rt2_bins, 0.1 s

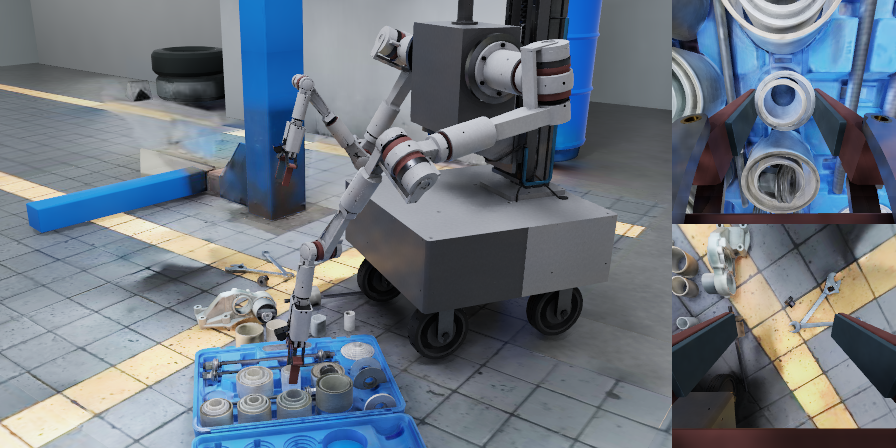R 396 -402 360, 28 1 -96, -1 -100 -1, 78. L 553 235 72, 14 -2 -99, -16 -99 -1, 46. Camera 935 1620 980, -32 -88 -34, -94 34 0

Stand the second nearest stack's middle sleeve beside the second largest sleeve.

0 128 128 128 128 128 128 0 128 128 132 128 128 128 138
